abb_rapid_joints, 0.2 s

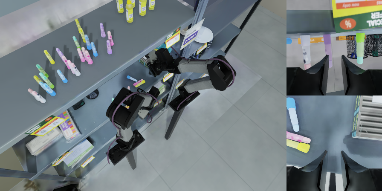R joints 9 57 20 -4 -3 -3, 266 -181 59, 74 17 -65, 23 -97 0, 24. L joints -71 92 35 -29 -47 100, 216 60 47, 70 19 -68, -22 97 5, 24. Camera -228 296 967, 37 -31 -87, -64 -77 0
T_ROB_R: MoveAbsJ [9.0,57.3,20.4,-3.9,-2.8,-2.8], vmax, fine, tool0;
T_ROB_R: g_MoveTo 24.0;
T_ROB_L: MoveAbsJ [-70.8,92.4,35.2,-28.8,-46.6,99.7], vmax, fine, tool0;
T_ROB_L: g_MoveTo 23.7;

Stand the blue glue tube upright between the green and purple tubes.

T_ROB_R: MoveAbsJ [15.9,64.6,21.7,9.0,-0.4,0.3], vmax, fine, tool0;
T_ROB_R: g_MoveTo 23.6;
T_ROB_L: MoveAbsJ [-71.1,85.0,35.1,-40.0,-48.2,90.7], vmax, fine, tool0;
T_ROB_L: g_MoveTo 23.0;
